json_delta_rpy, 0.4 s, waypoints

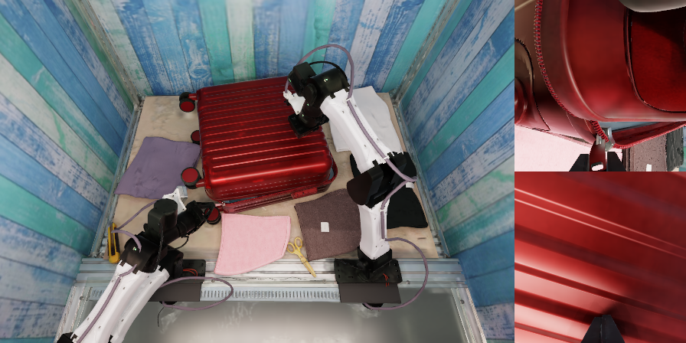R 372 -103 242, 21 8 -97, 48 -88 3, 0. L 167 180 142, 66 -58 -49, 14 -54 83, 9. Camera -170 18 947, 50 2 -87, 0 -100 -2

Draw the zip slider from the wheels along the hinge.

{"right": {"position": {"x": -2.0, "y": 4.0, "z": -6.9}, "rotation": {"roll": 0.8, "pitch": 1.5, "yaw": 0.5}}, "left": {"position": {"x": 3.1, "y": -25.1, "z": 10.4}, "rotation": {"roll": 8.7, "pitch": 1.7, "yaw": 17.5}, "grip": 0.00}}
